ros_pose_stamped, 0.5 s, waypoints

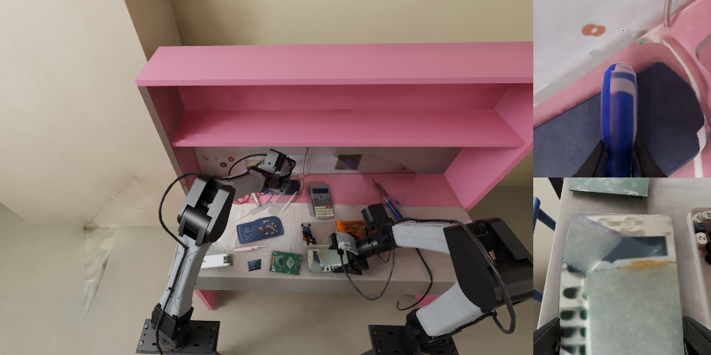R 220 -139 21, -2 69 -72, 100 3 0, 72. L 518 26 38, 56 -30 -77, -53 -84 -5, 17. Camera -118 50 801, 66 4 -75, 3 -100 -2
right_pose: {position: {x: 0.2199, y: -0.1391, z: 0.0210}, orientation: {x: -0.646, y: -0.667, z: -0.260, w: 0.266}}
right_gripper: {position: 0.0716}
left_pose: {position: {x: 0.5181, y: 0.0260, z: 0.0383}, orientation: {x: 0.901, y: -0.271, z: 0.331, w: 0.069}}
left_gripper: {position: 0.0170}

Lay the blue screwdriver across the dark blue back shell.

right_pose: {position: {x: 0.2116, y: -0.1391, z: 0.0164}, orientation: {x: -0.648, y: -0.663, z: -0.259, w: 0.270}}
right_gripper: {position: 0.0866}
left_pose: {position: {x: 0.5194, y: 0.0367, z: 0.0254}, orientation: {x: 0.909, y: -0.257, z: 0.323, w: 0.056}}
left_gripper: {position: 0.0320}
